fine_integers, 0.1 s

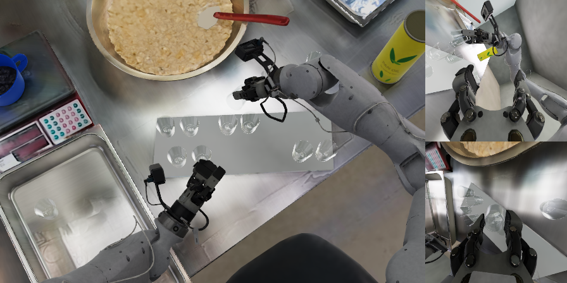R 565 -255 143, 49 43 -76, 12 -90 -43, 43. L 409 -83 217, 37 -91 18, -43 1 90, 81. Camera 194 53 1194, 27 -16 -95, -51 -86 0
56504,-25549,14295,-25866,-14,-7122,4281,40853,-8308,21680,14218,-143,6542,8104

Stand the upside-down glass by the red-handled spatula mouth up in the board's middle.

54232,-25142,15207,-24272,77,-7162,0,40890,-8674,21683,14210,-132,6539,8150
